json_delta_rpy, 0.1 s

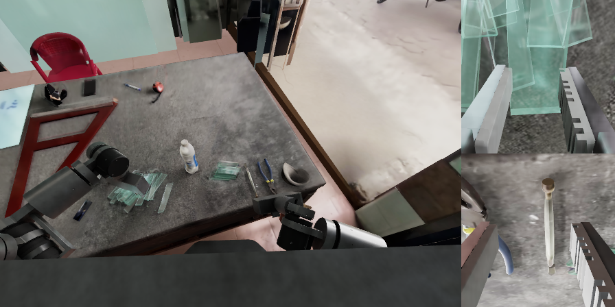R 358 -165 115, 44 8 -90, -17 99 0, 30. L 413 350 66, -5 -5 -100, -35 -94 7, 21. Base. Camera 84 -4 849, 55 -3 -83, -3 -100 2

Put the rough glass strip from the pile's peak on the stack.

{"right": {"grip": 0.39}, "left": {"position": {"x": -10.5, "y": -17.5, "z": -4.0}, "rotation": {"roll": 0.7, "pitch": -0.8, "yaw": 3.3}, "grip": 0.00}}
